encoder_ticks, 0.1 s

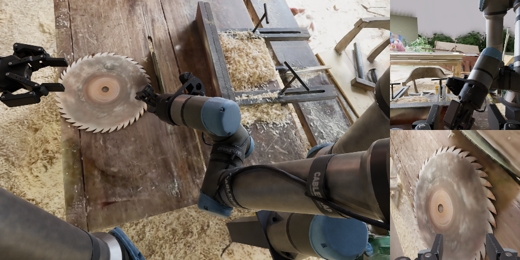R joints -34 -107 -140 22 76 97, 465 29 105, 60 41 -69, -49 -50 -72, 52. L joints -59 -115 -92 -151 42 -181, 472 195 280, -21 -98 1, -98 21 0, 58. Camera 126 71 724, 33 -24 -91, -29 -95 14
1659,826,460,2302,2912,3151,52,1375,740,1003,325,2524,-17,58

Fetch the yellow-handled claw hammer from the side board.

1658,825,459,2299,2910,3150,53,1374,740,1003,325,2523,-17,57
